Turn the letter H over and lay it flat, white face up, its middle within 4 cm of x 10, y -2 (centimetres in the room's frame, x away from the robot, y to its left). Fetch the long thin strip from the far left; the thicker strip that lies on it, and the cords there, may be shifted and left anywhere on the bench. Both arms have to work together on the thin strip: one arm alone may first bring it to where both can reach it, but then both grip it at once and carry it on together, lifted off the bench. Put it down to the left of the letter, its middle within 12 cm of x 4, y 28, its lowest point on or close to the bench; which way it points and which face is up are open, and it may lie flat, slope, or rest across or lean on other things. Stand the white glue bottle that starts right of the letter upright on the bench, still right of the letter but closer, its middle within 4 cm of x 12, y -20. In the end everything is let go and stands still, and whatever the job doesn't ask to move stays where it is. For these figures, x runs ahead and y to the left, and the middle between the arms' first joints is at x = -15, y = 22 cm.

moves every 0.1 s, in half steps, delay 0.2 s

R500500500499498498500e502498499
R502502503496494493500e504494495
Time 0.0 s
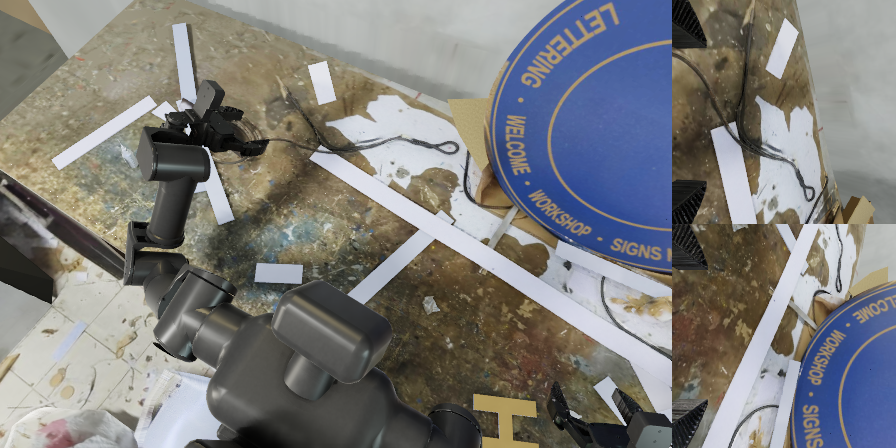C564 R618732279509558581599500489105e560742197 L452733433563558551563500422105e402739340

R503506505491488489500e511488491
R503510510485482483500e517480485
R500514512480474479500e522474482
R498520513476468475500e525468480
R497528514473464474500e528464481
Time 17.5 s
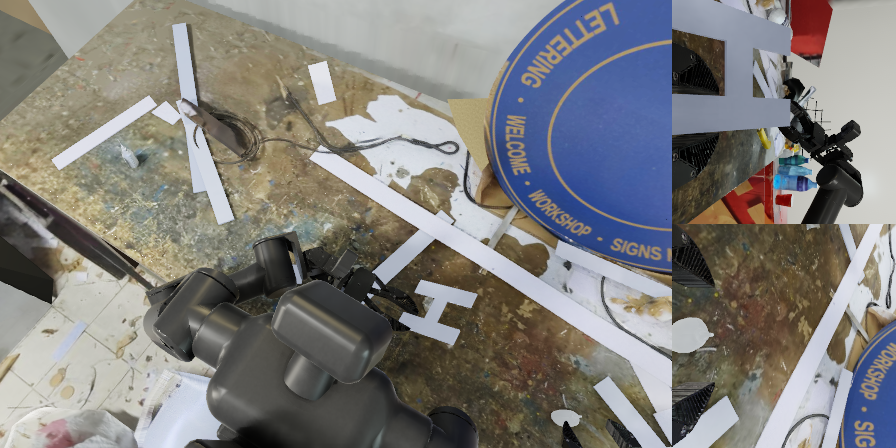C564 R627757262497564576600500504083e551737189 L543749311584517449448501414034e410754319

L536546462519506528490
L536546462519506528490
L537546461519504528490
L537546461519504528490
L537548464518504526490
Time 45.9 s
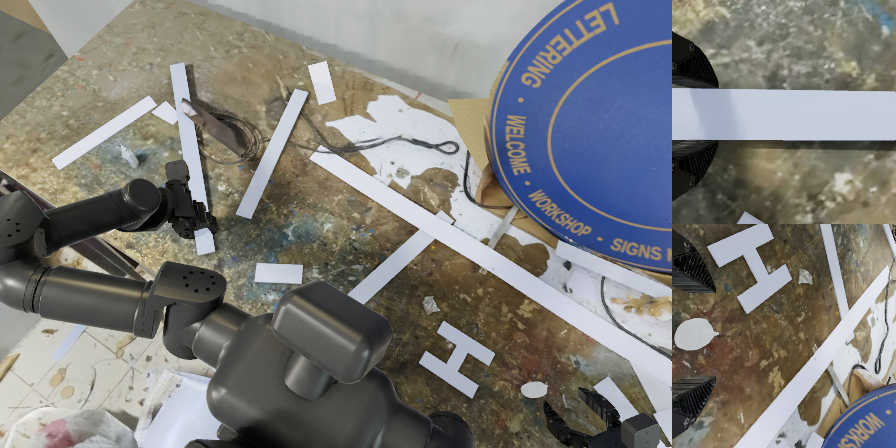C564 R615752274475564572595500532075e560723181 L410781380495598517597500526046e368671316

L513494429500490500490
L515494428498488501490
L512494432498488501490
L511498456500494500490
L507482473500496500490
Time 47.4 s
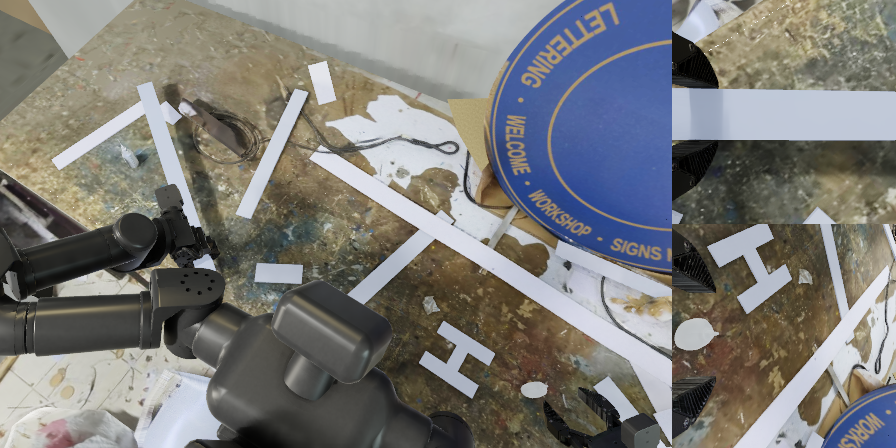C564 R615752274475564572595500532075e560723181 L415768357493599516592501540046e369661296

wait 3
L505500509500516500490
L508498516500534500490
L507498524502540499490
L506496525500538500490
L506496522501538502490
L506496525501538502490
L507498524500538500490
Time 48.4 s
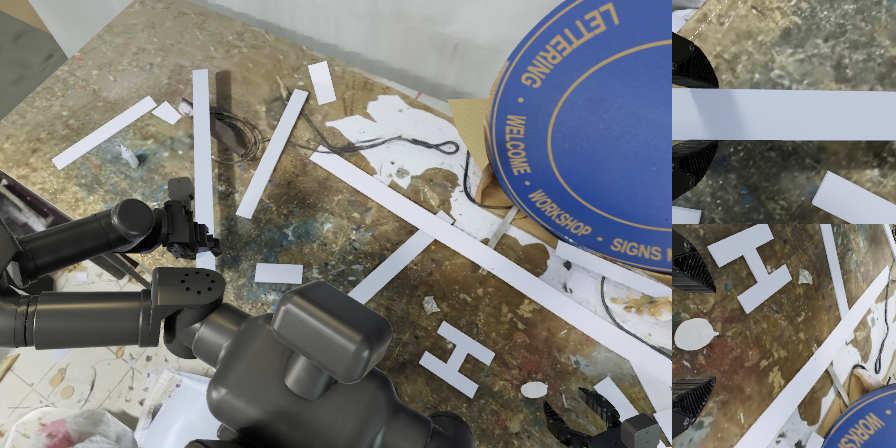C564 R615752274475564572595500532075e560723181 L417768361498599517599500511046e368661300

L508498525500538500490
L507498524500538500490
L507498524502538499490
L507496524503538501490
L507496524501538502490
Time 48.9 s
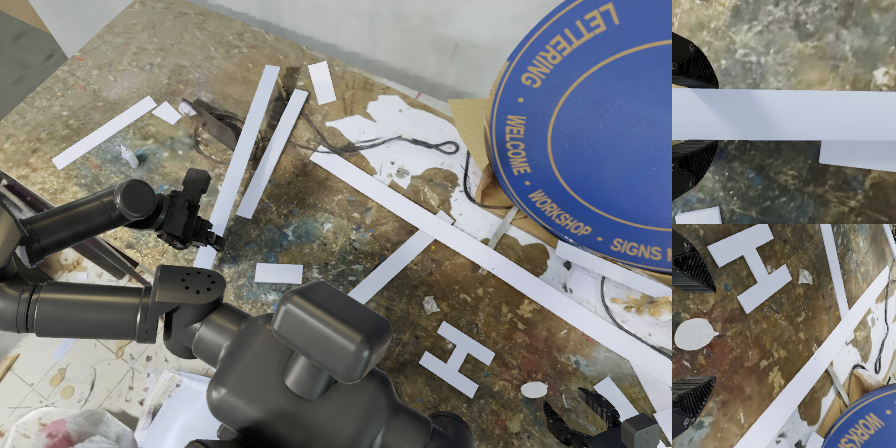C564 R615752274475564572595500532075e560723181 L419767367504599516597500476045e368664308

L508496525500540500490
L508496525502538499490
L508496525502538499490
L507498524500538500490
L508498525500538500490
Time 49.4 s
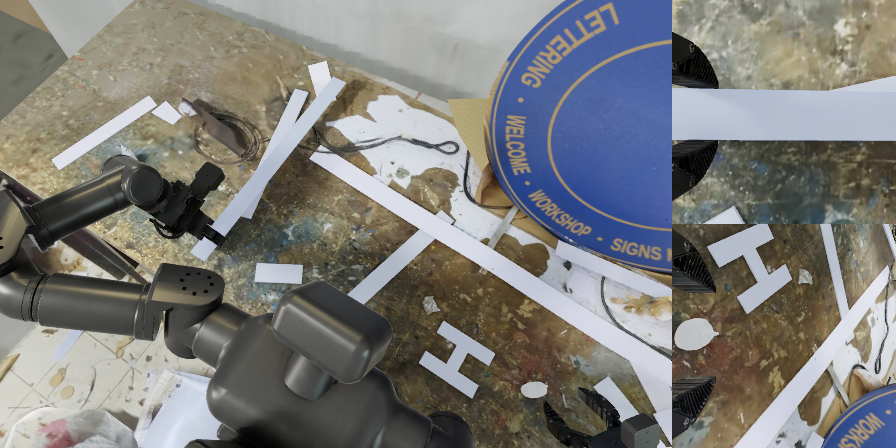C564 R615752274475564572595500532075e560723181 L421767372509599514583500444045e368669315

L508496525502538499490
L507496524502538499490
L508498521500540500490
L509502518500540500490
L509502518500540500490
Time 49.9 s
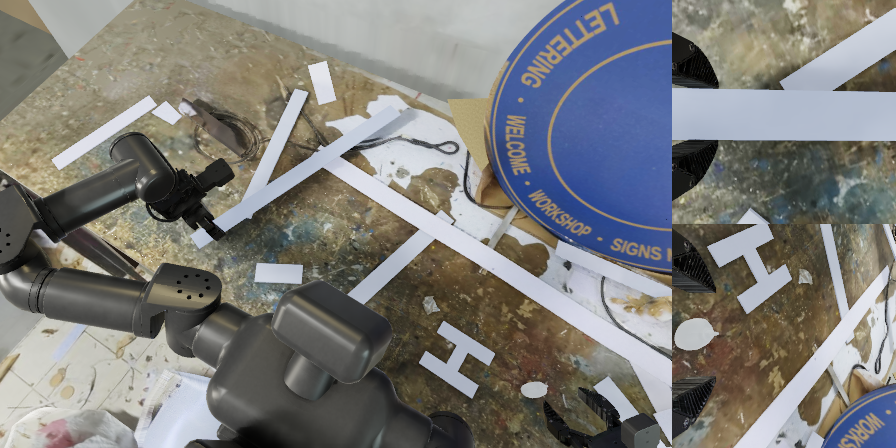C564 R615752274475564572595500532075e560723181 L422766378514599510559500419045e368674320

L508504516500540500490
L504504519500538500490
L504504519498538501490
L503504524498538501490
L505506532498538501490
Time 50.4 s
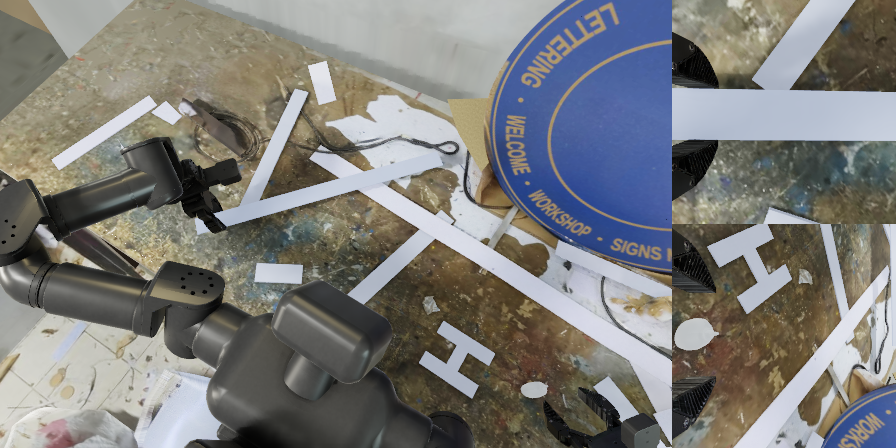C564 R615752274475564572595500532075e560723181 L424766384517598506526501404045e369673323

L506506536498538501490
L510506548498538501490
L511508557500538500490
L512508563500538500490
L512508563500538500490
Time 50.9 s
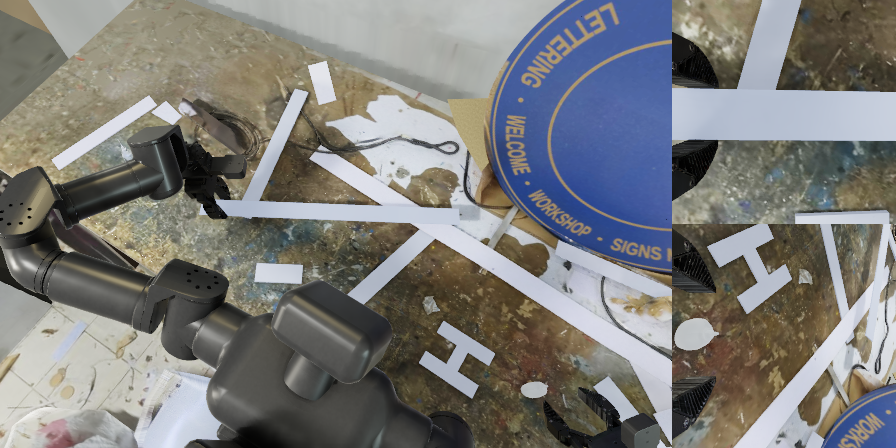C564 R615752274475564572595500532075e560723181 L427767395517598499491501400045e372674330

L513506560499534498490
L510506552499528498490
L507504543500524500490
L503502524500514500490
L502502520500510500490
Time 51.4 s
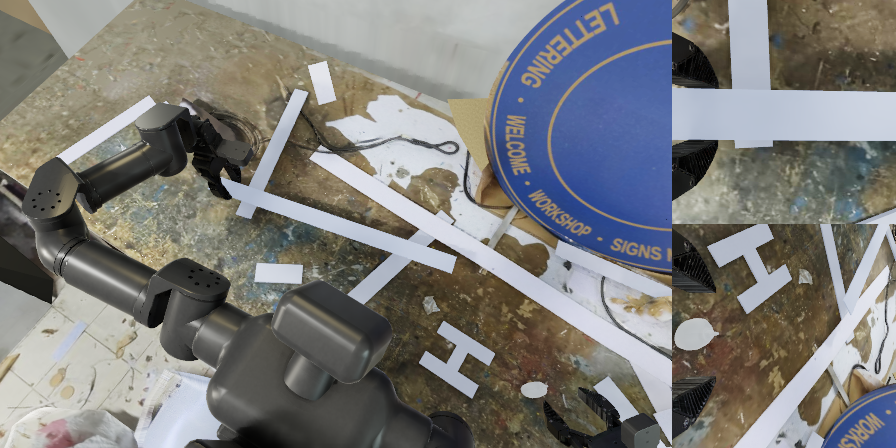C564 R615752274475564572595500532075e560723181 L430768409517598494461501408045e376685341

L503502521500512500490
L505502520500512500490
L503500517500508500490
L504500514500508500490
L503500512500508500490
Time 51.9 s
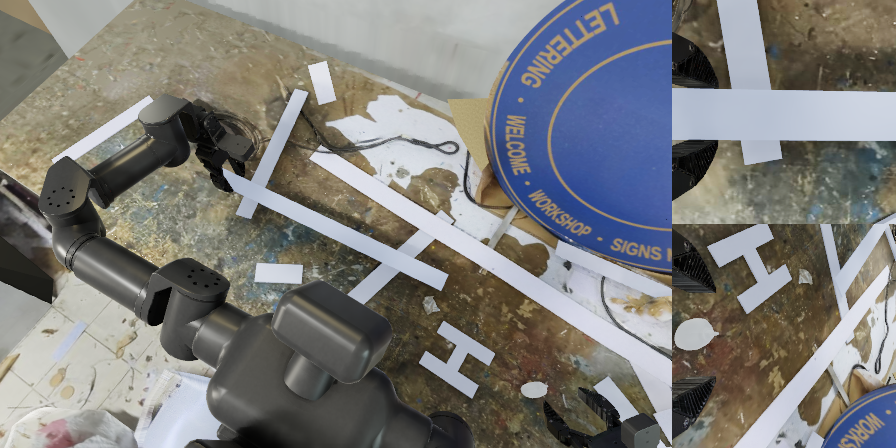C564 R615752274475564572595500532075e560723181 L431769414516598492452500412045e379690345

L502500511500506500490
L500500512500506500490
L502500511500508500490
L500500507
hold
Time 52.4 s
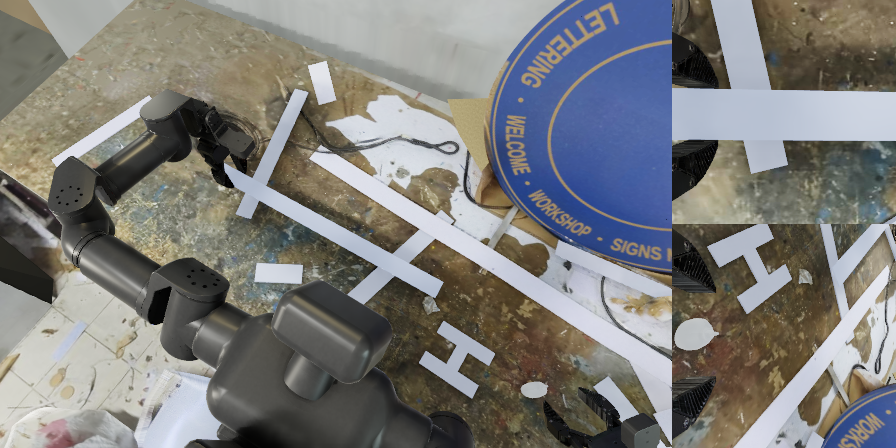C564 R615752274475564572595500532075e560723181 L431769417516598491447501415045e381693348

hold
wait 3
R498502504e499504503
R490508518501496502500e505512509
R478516537503494505500e511524519
R466522556503490510500e519532528
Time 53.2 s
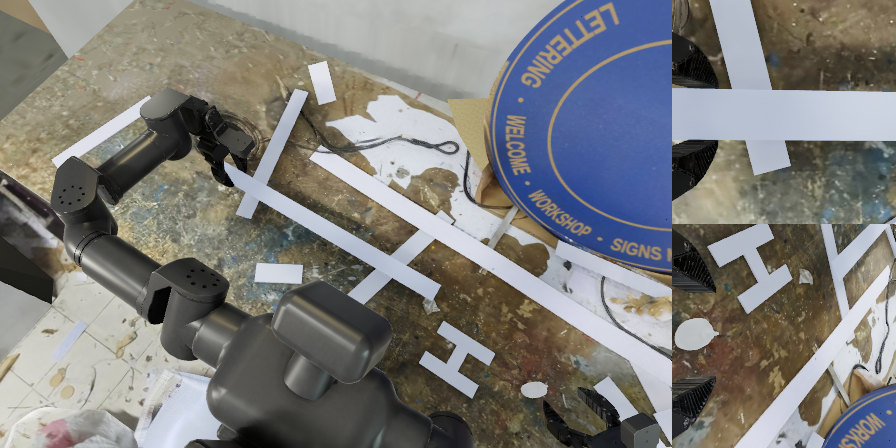C564 R615752275475564572595500532075e561724182 L431769418516598491446501416045e382694348

R456526574503484510500e528540539
R446524589503480510500e534546549
R436520599503478510500e538548559
R427516607502474508500e540546567
R419510610503472505500e544544574
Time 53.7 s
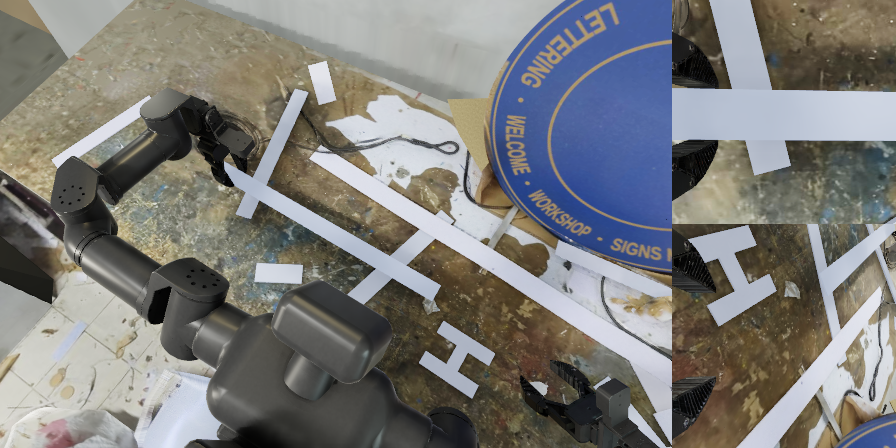C564 R605759290463561570590507543075e566732191 L431769418516598491445501416045e382694348

R414502608501470502500e546538580
R410498603499468498500e549530585
R411492596500468496500e550522587
R413488585498468492500e549514585
R418488573497470488500e546506584
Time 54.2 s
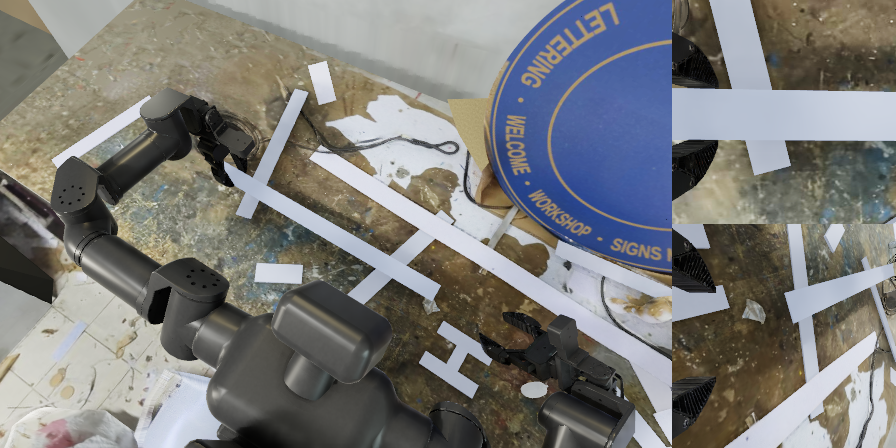C564 R585761315446561558577509563075e577741209 L431769418516598491445501416045e382694348

R426486563496472486500e543498579
R433488552496476486500e540492574
R446490542497480483500e537488564
R454492532497482483500e531486556
R463492524496484486500e527484549
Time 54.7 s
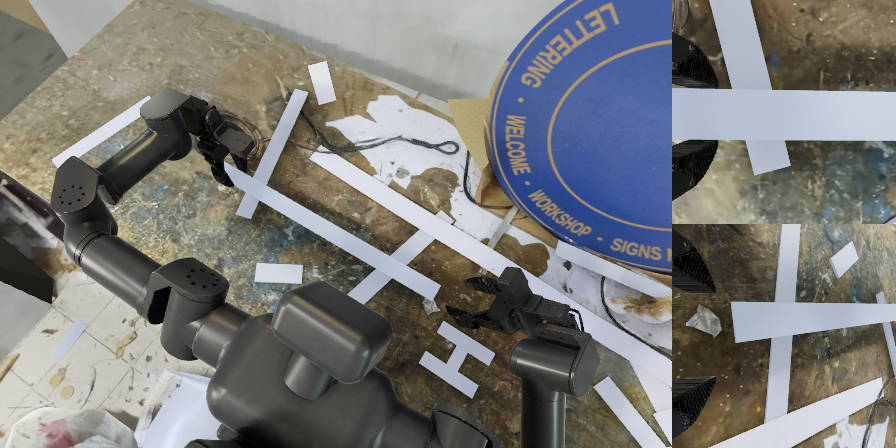C564 R568760331442569543562504578075e588742228 L431769418516598491445501416045e382694348

R473494517497488488500e521486539
R481496511498492489500e516488526
R488496507499494494500e509492515
R495498503e504496507
hold
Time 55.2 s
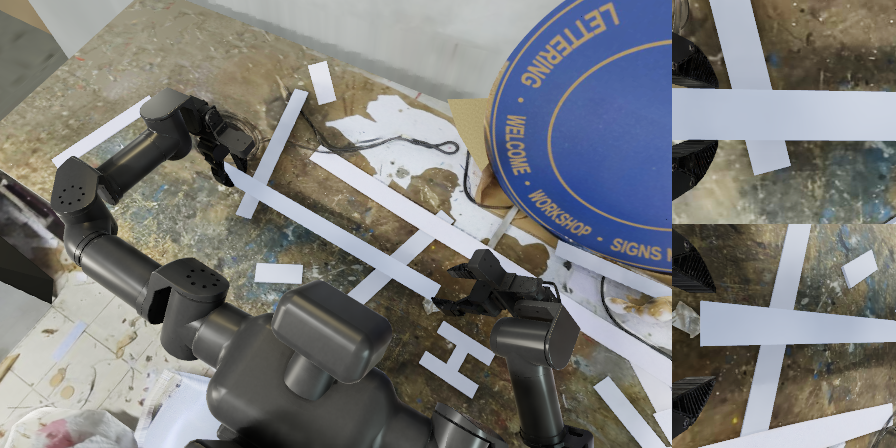C564 R560759336445576535554500584075e593739237 L431769418516598491445501416045e382694348

hold
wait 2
R494504501
R485508502
R476510503502502499500
R474510504
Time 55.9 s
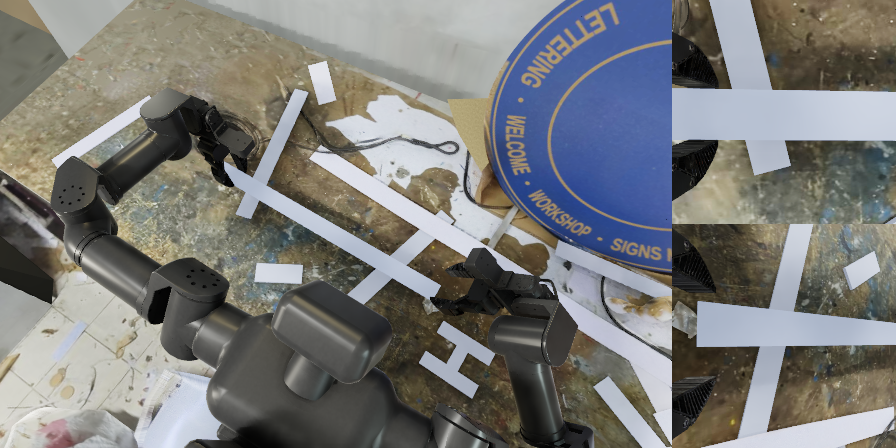C564 R560759336446577534554500584075e593738238 L431769418516598491445501416045e382694348

R479508501e505494497
R485508502e508492498
R489508502
R485506502
R486506504501500502495
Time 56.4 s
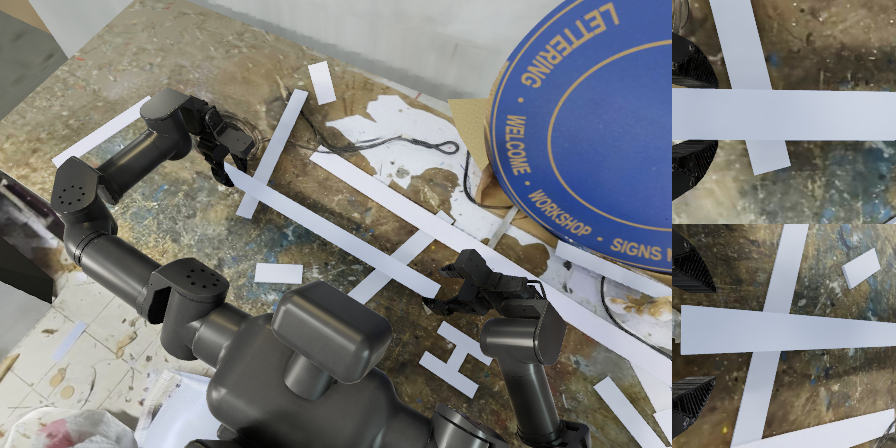C564 R555762337447577535554500584075e593738238 L431769418516598491445501416045e382694348

R487506506501500502495
R489510504500500500495
R489510504
R490506503
R493504504
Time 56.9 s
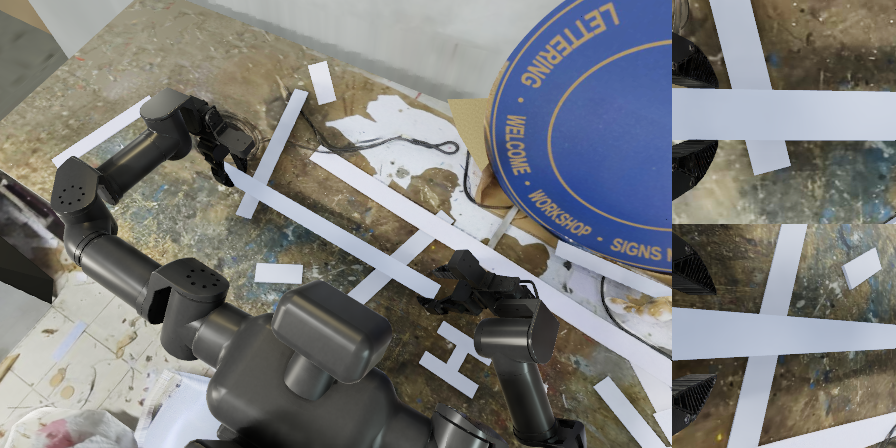C564 R553764337447577535554500584070e592739239 L431769418516598491445501416045e382694348

R494504506
R493506504
R493504504
R493504504
R495504503
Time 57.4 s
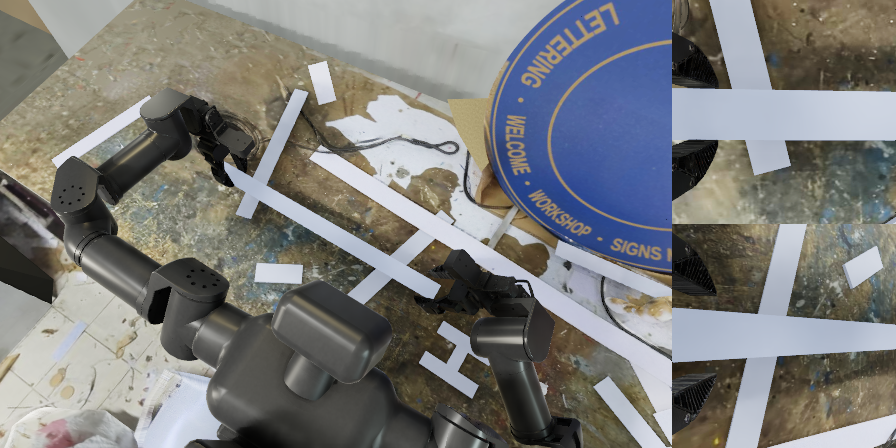C564 R552765338447577535554500584070e592740239 L431769418516598491445501416045e382694348

R496504505
R496502505
R495502503
R496502505
R495502503
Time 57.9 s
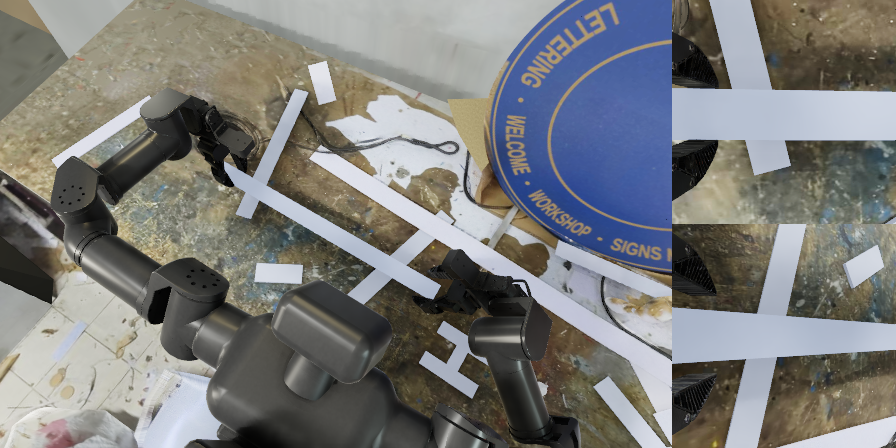C564 R551767338447577535554500584070e591740240 L431769418516598491445501416045e382694348

R495502503
R495502503
R493504504
R493504504
R495504503
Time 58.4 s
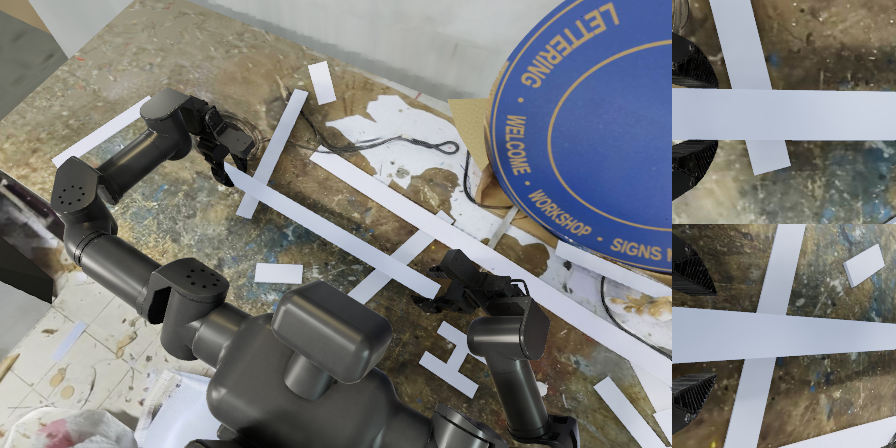C564 R550767339447577535555500584070e591741240 L431769418516598491445501416045e382694348

R497502502501500502460
R497500502501500502460
R497500502501500502460
R496498500500500500460
R496498500500500500460
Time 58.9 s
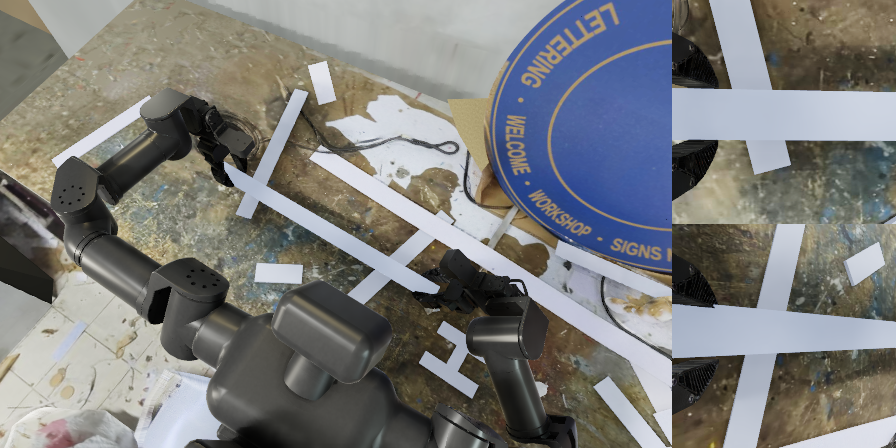C564 R550768339447577535555500584045e591741240 L431769418515598490445500416045e382694348

R496498500501500502460
hold
R496498500
R497498502
R497498502
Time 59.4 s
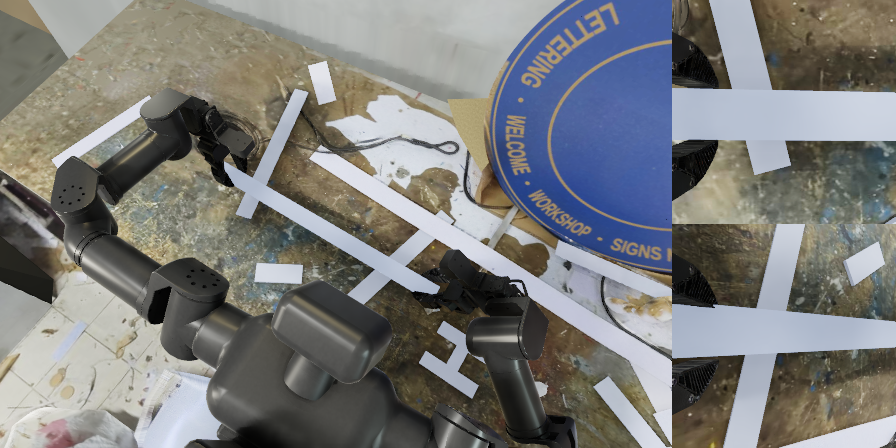C564 R550768339447577535555500584045e591741239 L431769418515598491445501416045e382693348

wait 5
R496500489 L502500492
R494500478 L503500482
R493502469 L502502476
R494502466497500499490 L502504473498502501490
R493502465 L502504473
R492502467498502501490 L503502475498504501490
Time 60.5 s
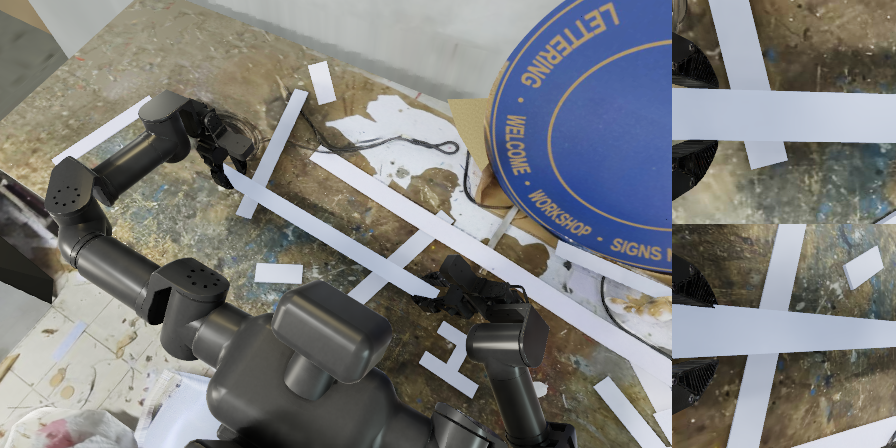C564 R549768336447576536555499583045e590741236 L431768415515598491446501416045e380691347

R491502466 L502502476
R494502466 L503504475
R494502466 L502504473
R492502467499500498490 L501504474500504500490
R492502467 L501502474
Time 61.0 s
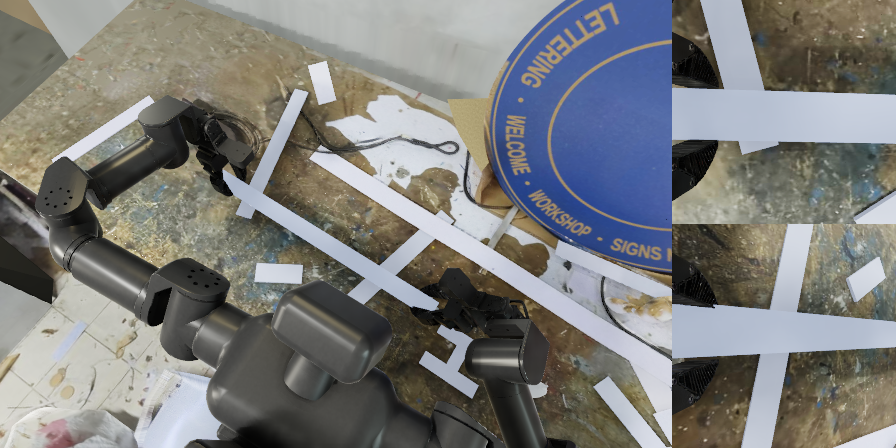C564 R548768329447576537557500582045e588741229 L431768410515598491444500417046e378688344

R494502466500502500490 L502502473
R494502466 L503502475
R494502466 L502504473497504499490
R495502468 L502504473
R495502468 L502504473
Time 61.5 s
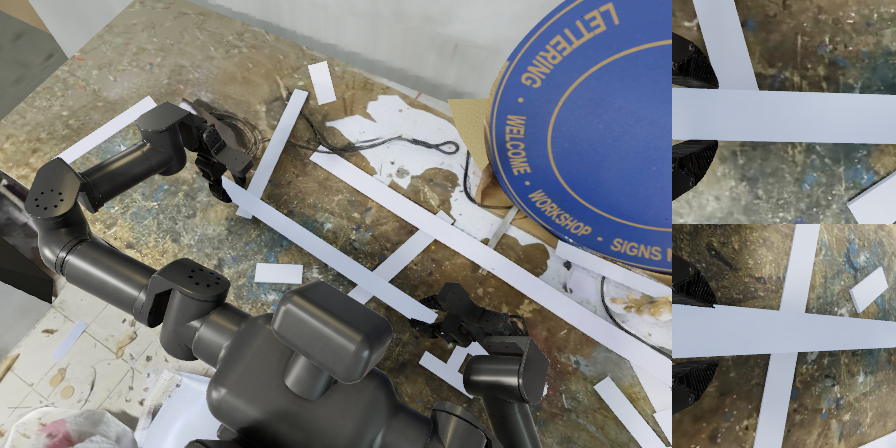C564 R547768322448576538558499581045e586741221 L431768405515599491443501418046e376685341

R493502469497500499490 L500502472
R492502467 L500502472498504501490
R494502466499502498490 L502502473
R494502466 L503504475
R495502468 L502502473
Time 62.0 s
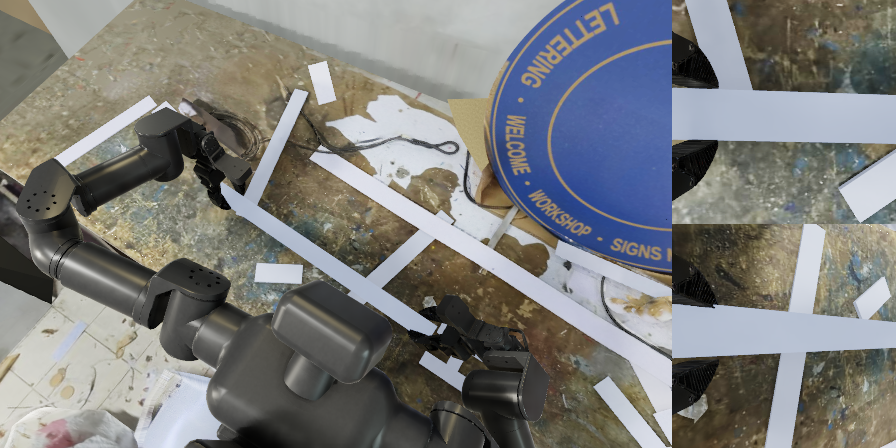C564 R546768315448576538559500581045e583739213 L431768400515598490442501418046e375681338

R493502469 L501502474498502501490
R493502469500502500490 L500502472
R492500467 L500504472498504501490
R493502469 L500506472
R493504469 L500506472
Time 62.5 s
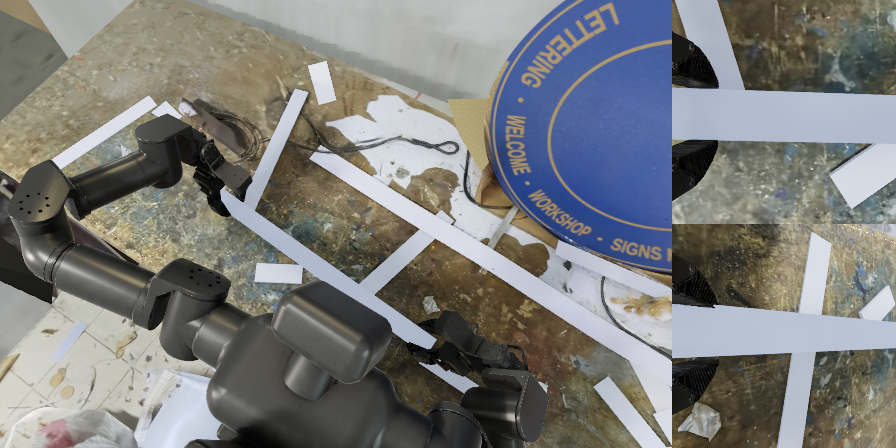C564 R545768308449577539560499580045e578737204 L432768395514599491441501419046e373678335

R493506469 L500508472
R493506469498500501490 L500508472497504499490
R492506467e457492463 L500510472
R493508469498502501490e452492463 L500508472
R493510469 L501510474
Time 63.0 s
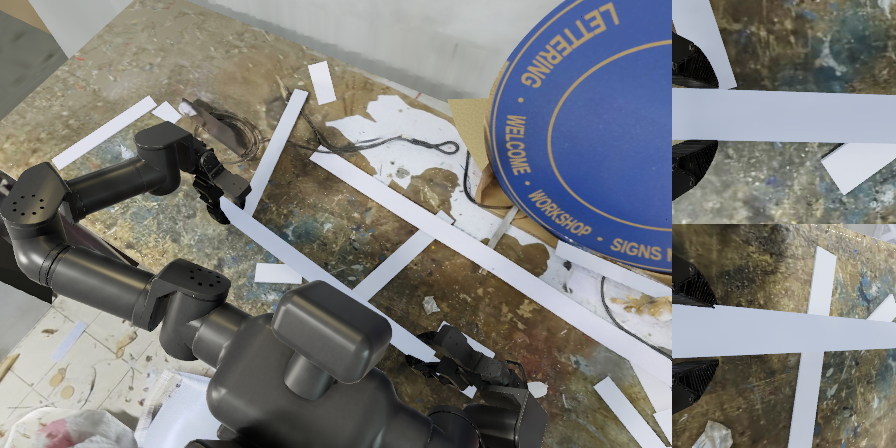C564 R544769301449576540561499579045e570734195 L432769389514598490440501420046e372676333

R493510469 L501512474
R493512469 L501512474500504500490
R491512470500502500490 L499512475
R491514470 L500512477
R494514471 L502514476
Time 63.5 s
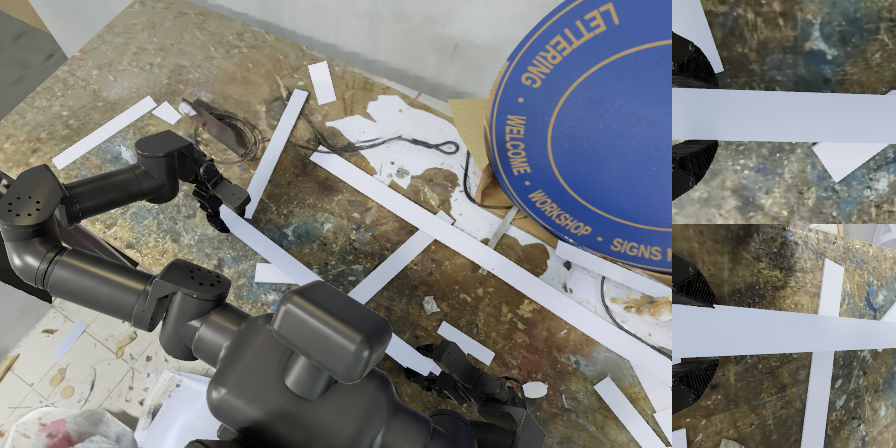C564 R543771295450576541562499578045e560731187 L432771384515598490439501421046e372673330

R495516473 L501516474
R494516471 L499516475498504501490
R492518472497502499490e455482480 L500516477
R494518471e455484483 L500516477
R493518474 L499516475
